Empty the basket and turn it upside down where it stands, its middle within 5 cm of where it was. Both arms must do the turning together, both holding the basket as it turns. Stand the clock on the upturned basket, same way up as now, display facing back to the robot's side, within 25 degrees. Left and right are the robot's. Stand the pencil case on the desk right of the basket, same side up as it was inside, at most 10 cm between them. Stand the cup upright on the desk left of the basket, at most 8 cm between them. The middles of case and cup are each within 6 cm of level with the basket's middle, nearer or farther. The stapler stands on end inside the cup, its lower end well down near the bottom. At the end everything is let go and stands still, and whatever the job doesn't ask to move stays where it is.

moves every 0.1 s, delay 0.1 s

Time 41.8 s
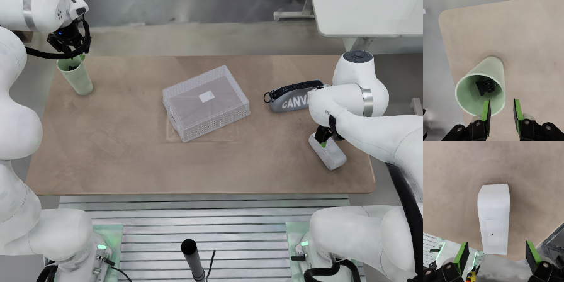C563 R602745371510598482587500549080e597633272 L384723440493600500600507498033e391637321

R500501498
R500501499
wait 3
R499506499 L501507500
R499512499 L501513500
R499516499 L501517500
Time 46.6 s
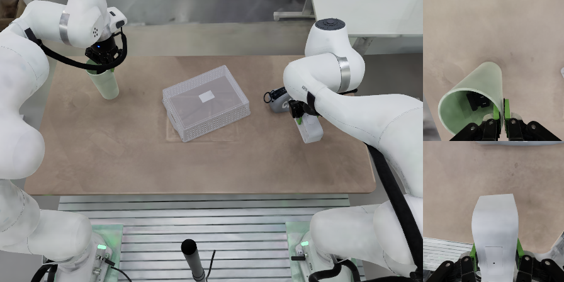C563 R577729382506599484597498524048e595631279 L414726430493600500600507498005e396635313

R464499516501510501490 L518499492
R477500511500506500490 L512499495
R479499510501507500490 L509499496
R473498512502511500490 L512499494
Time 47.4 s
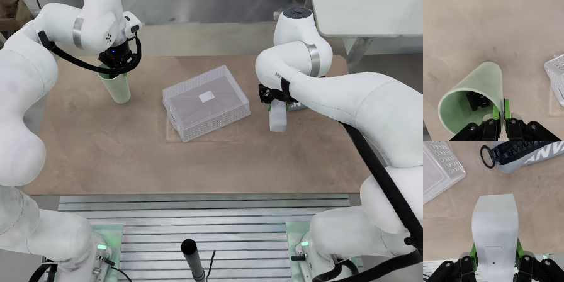C563 R553729393502599486600498494048e591630294 L426726425493600501600507498005e398634311

R471499512501511500490 L514498494
R469499514501513500490 L514498493
R474500511501510501490 L512498494
R476499511500511501490 L512499494
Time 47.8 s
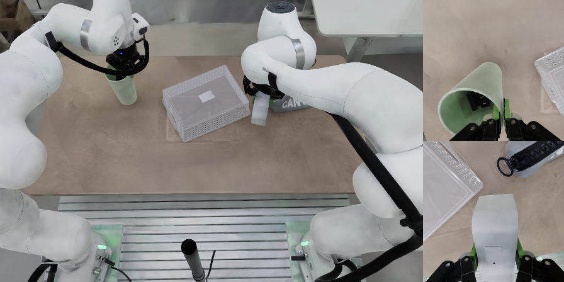C563 R541729398499599488597498477048e589631301 L433726423493600501600507498005e398634311

R473498513501515501490 L513500493
R476499510501509501490 L511499494
R477500509500509501490 L511500495
R477499512500515500490 L511500495
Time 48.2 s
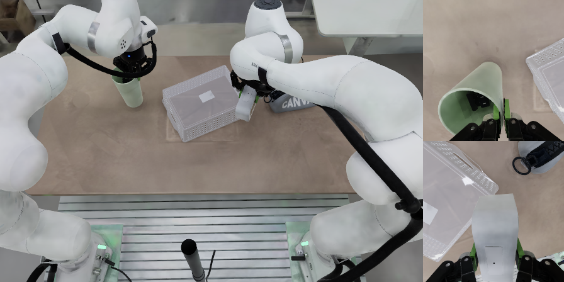C563 R532729403496599490592500461048e587632307 L438726421493600501600507498005e399634311

R468498515500517501490 L515502493
R469500514500517501490 L515504494
R474499513501516501490 L510507497
R474498512501516501490 L508510498
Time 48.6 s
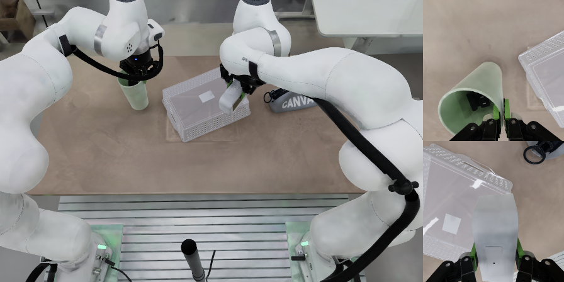C563 R520729409492599492579501439048e585634314 L443727419493600500600507498005e400634311

R475499511500517501490 L505512499
R477499511499517501490 L501512500
R478500511499516501490 L499511501
R478500510500516502490 L500511500
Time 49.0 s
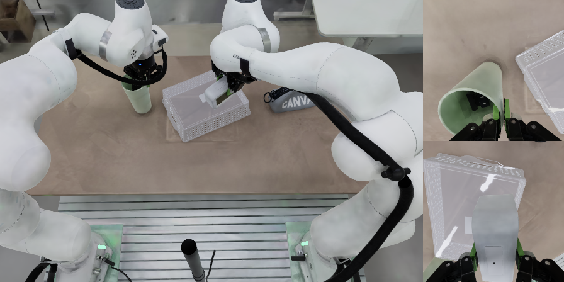C563 R511729413489599494561502421048e583636320 L445732418493600500600507498005e401635312

R480500509500516502490 L500506500
R481500508499516502490
R482502508499517502490
R483504509499517502490
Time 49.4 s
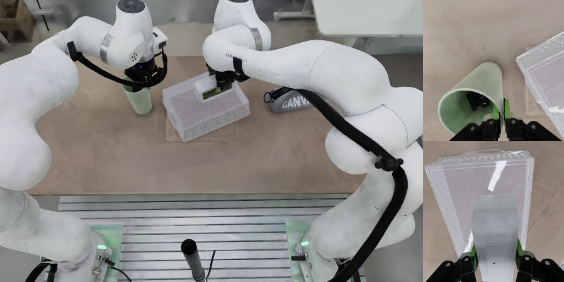C563 R503730417485599496539502408048e581638324 L445734418493600501600507498005e401635312

R485505506499516502490
R485506506498516502490
R489509504498515502490
R493511503499513502490
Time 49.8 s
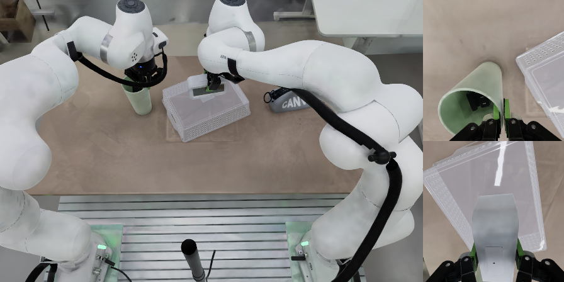C563 R497733420482598498515501401048e579640327 L445734418493600501600507498005e401635312

R497506501500508502490
R498505499500503501490
R499504498500502501490
R499506499
